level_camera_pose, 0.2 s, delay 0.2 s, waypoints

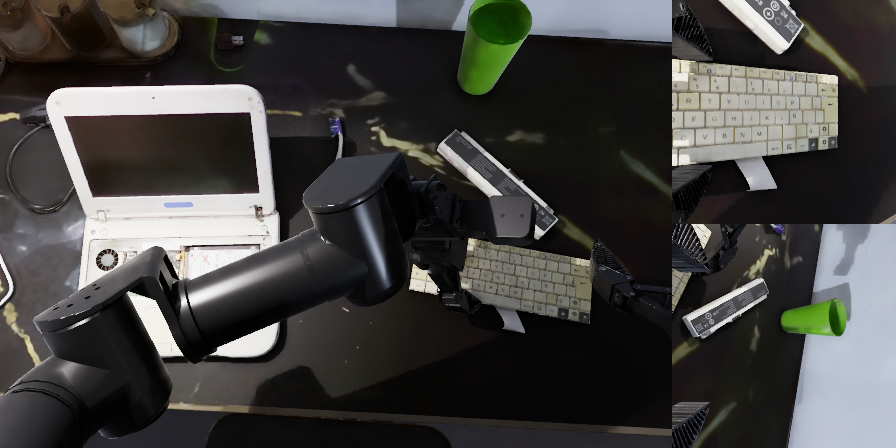R 339 626 204, -17 59 79, 98 0 20, 105. L 200 804 207, 53 84 -11, -20 0 -98, 90. Camera 814, 0 95 32, 100 0 0
R585657301483559579598500520105 L550701302553584489480500402090

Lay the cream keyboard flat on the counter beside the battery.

L550701302553584489480500402081
